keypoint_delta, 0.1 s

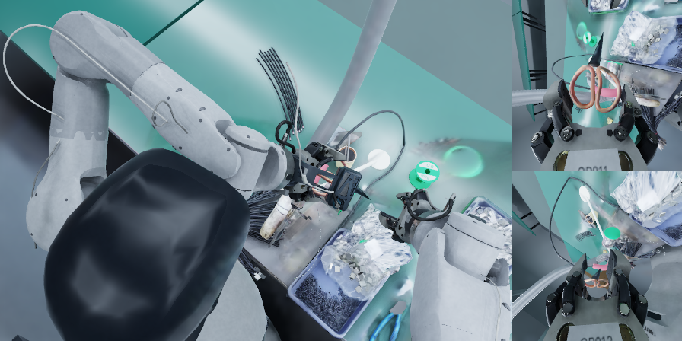R 271 818 304, -6 81 58, -38 52 -76, 36. L 141 800 361, 70 69 21, -35 58 -74, 90. Camera 1094, 0 91 42, 100 0 0

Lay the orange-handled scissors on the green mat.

R518502484496499501497503491 L468494516496497482502516477
